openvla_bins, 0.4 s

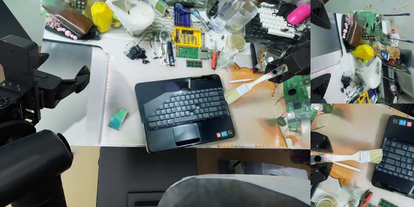R 398 -97 704, -21 24 95, -45 -89 12, 19. L -229 -116 534, 10 -61 78, 95 29 11, 92. Camera 707, 20 -22 -95

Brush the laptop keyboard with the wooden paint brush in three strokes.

115 124 96 129 128 127 33 128 128 128 128 128 128 255
